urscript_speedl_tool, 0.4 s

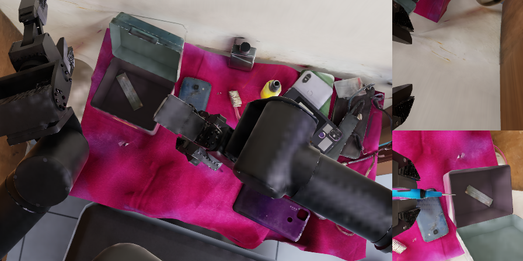R -13 961 147, -31 91 29, 55 -8 83, 15. L -244 799 310, -8 67 74, -27 -73 63, 62. Camera 1060, 0 99 15, 100 0 0

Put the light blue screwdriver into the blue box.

speedl(in_tool([0.105, 0.021, 0.016, -0.11, 0.19, -0.05]), a=5) # right
rq_move(255) # right
speedl(in_tool([0.000, 0.000, 0.000, 0.00, 0.00, 0.00]), a=5) # left
rq_move(64) # left
